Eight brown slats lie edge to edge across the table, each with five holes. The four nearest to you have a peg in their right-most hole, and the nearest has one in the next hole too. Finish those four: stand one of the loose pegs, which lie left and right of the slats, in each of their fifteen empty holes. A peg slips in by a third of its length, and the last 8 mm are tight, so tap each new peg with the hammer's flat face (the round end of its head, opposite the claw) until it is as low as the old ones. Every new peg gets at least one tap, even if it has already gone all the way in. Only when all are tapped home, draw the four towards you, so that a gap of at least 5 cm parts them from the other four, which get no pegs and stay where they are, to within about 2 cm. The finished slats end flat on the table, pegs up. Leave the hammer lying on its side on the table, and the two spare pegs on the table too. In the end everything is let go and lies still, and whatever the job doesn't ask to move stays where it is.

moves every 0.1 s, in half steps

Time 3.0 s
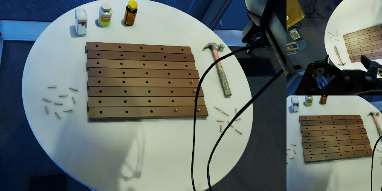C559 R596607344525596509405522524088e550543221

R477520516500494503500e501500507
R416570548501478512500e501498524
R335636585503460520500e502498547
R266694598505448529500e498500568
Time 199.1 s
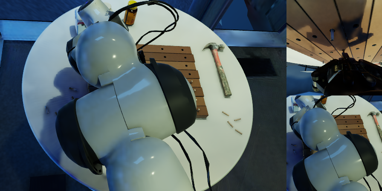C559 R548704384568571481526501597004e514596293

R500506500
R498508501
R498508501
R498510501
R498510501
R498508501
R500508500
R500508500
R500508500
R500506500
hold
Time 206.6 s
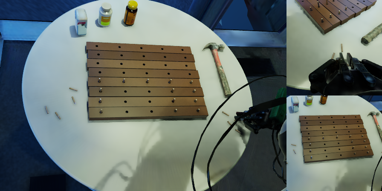C559 R637708357440572535551501586017e601587277

R491494502502496503500
R496496501
hold
hold
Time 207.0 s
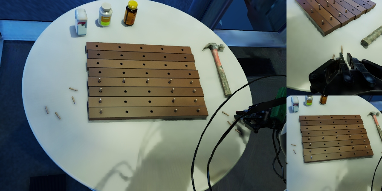C559 R636708358438570535550500587017e602587276

hold
hold
hold
hold
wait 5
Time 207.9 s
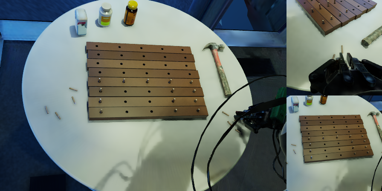C559 R636708357438571535549500587017e602587276

hold
R485502507500498500500
R476504514
R474504513
R474510513499498498500
R477514510499498498500
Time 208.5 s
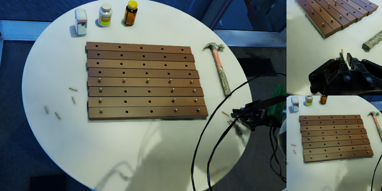C559 R633708360437570534548500588017e601587277

R479516509
R485518507
R491520505
R495520504
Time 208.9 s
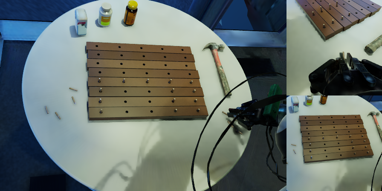C559 R630709360436569533547501589017e601588278

R500520503
R501518504
R504516505
R505516506
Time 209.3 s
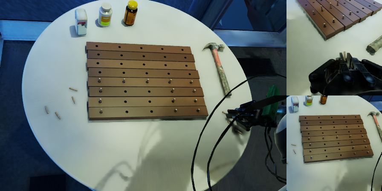C559 R629711360435569533546502589017e601589278

R505516506
R506514508
R506514508
R506512508
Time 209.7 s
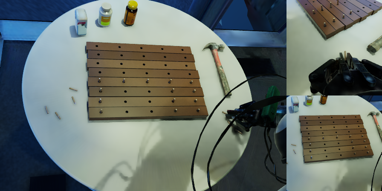C559 R629711360435569532546502589017e601589278

R506512508
R506512508
R503508508
R499506506
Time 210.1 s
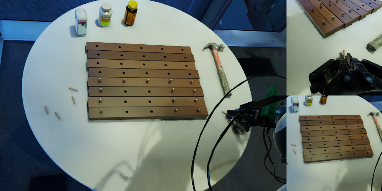C559 R630712360437570533547501588017e601589278

R498504504
R498504504
hold
hold
